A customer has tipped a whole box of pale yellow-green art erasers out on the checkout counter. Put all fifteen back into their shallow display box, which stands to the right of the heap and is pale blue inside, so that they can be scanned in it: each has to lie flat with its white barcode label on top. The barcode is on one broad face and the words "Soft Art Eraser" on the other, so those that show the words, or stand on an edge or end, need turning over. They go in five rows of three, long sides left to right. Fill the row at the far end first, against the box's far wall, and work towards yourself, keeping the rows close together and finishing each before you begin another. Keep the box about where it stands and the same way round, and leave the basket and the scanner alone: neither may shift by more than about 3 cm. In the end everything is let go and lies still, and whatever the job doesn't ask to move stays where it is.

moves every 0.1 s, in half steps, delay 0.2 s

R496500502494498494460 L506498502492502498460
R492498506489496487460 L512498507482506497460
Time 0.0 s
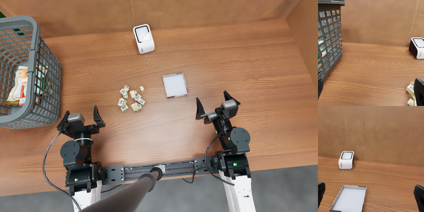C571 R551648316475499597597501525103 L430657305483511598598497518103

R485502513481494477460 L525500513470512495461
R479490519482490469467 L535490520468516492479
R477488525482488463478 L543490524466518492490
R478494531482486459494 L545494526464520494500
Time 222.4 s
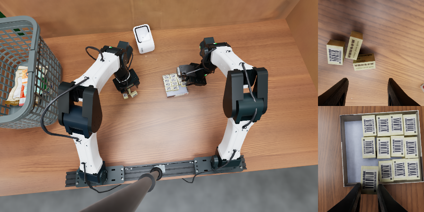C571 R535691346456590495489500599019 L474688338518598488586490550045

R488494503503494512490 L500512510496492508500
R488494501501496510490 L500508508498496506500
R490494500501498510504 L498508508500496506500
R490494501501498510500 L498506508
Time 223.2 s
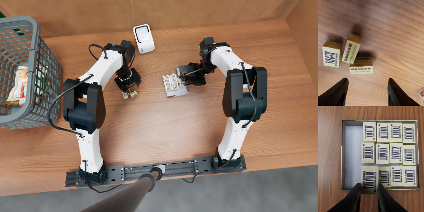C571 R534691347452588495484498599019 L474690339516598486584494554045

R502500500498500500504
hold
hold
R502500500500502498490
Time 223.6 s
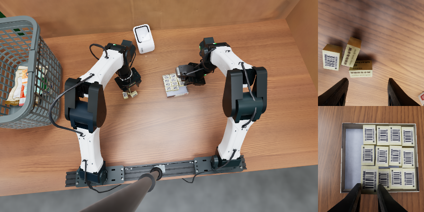C571 R533691347451587495484497599019 L474690340515598486584495554045

hold
R504510496498498498504 L498516492492502502500
R506516494 L497530486488502501500
R506518496498496500500 L495534484488502501500
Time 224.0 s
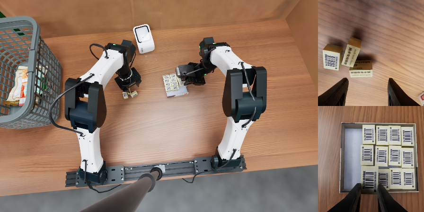C571 R533691347451587494484497599019 L474690340515598485584496554045

R506524492494496498500 L497520488492502502500
R506528490492498498490 L498508492
R504522494 L498502494
R504512496498500498504 L498502496
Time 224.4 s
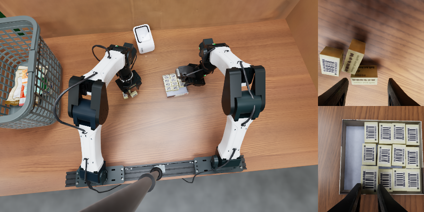C571 R533694346451587491482500598019 L473694338513597480584499555045

R504506498 L500502496
R504504498
R504504496498500498490 L498502496
R504504498 L498508496
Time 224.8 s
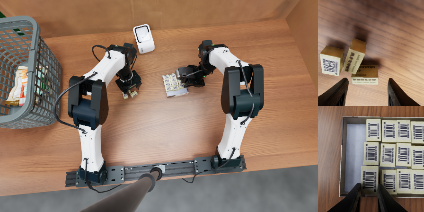C571 R533695346452587491482501598019 L473694338513597480584500554045

R504504498500500498504 L498514494496502500500
R504504498 L498520492494502500500
R504504498 L498520492494502500500
R504504496498500500490 L498512494
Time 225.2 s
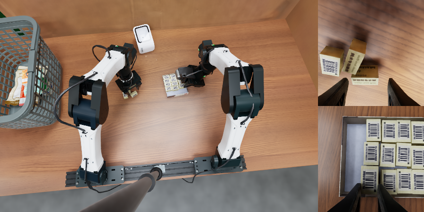C571 R533695346452587490482501598019 L473696338513597479584500554045

R504504496 L498506496
R502504502502500500504 L498502496
R500504508504500500500 L498502496
R500504506 L498504498
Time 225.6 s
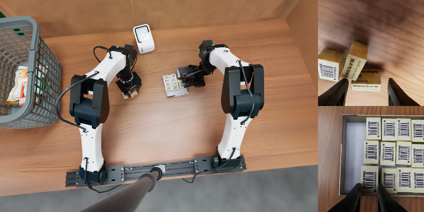C571 R534695346452587491482501598019 L473697337513597478584501554045

R500502502502500500490 L498502496
L498502498
R500502500500500500504 L498504496
L498502498
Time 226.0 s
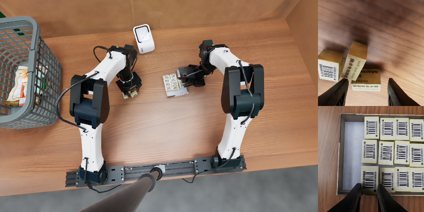C571 R534695347452587492482500598019 L473697337513597478584501554045

hold
R500502500500500500490
R500502500500500500504
R500502500500500500514 L500500502500500500479
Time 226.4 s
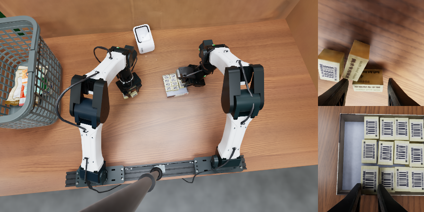C571 R534695347452587492482500598019 L473697337512597477585502553045

R500502498500500500508 L500500502500500500479
L500500502500500500489
L500500502500500500494
L500500502500500500494
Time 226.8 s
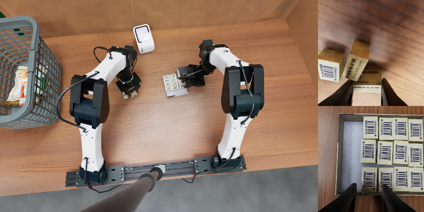C571 R534695347452587492482499598028 L473697337513597477585502553031

L500500502500500500494
L500500502500500500504
R499464512508500500500 L501462518510498499500
R497426524514500501500 L504424534518498495500
R490418509520496499500 L504408530514492491500
R480414499528490497500 L507400524511484485500
R472418469538484494514 L520412491499476476500
